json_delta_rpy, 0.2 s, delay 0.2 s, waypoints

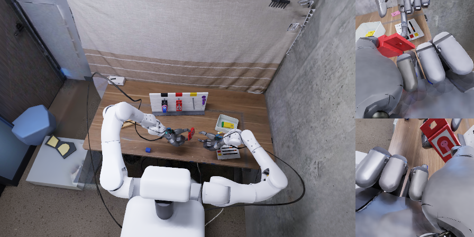R 444 -170 191, 41 90 -17, 36 1 93, 52, tips -27 -133 239, -24 -191 239, -4 -138 138, 19 -142 130, 32 -145 124. L 457 -105 190, 21 -98 5, -45 -14 -88, 42, tips -51 142 230, -50 193 231, -18 138 131, 4 142 127, 23 144 123. Camera -184 -41 1394, 54 2 -84, 7 -100 2

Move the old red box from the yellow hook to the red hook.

{"right": {"position": {"x": 0.4, "y": -0.1, "z": -0.6}, "rotation": {"roll": 0.0, "pitch": -0.4, "yaw": -0.1}, "grip": 0.58, "thumb": {"thumb_x": 0.0, "thumb_y": -0.2, "thumb_z": 0.0}, "index": {"index_x": 0.2, "index_y": 0.4, "index_z": -0.1}}, "left": {"position": {"x": -11.1, "y": 5.4, "z": -0.3}, "rotation": {"roll": 3.4, "pitch": -4.3, "yaw": -5.4}, "grip": 0.00, "thumb": {"thumb_x": 0.0, "thumb_y": -0.1, "thumb_z": 0.0}, "ring": {"ring_x": 0.0, "ring_y": -0.1, "ring_z": 0.1}, "little": {"little_x": 0.0, "little_y": 0.1, "little_z": -0.1}}}
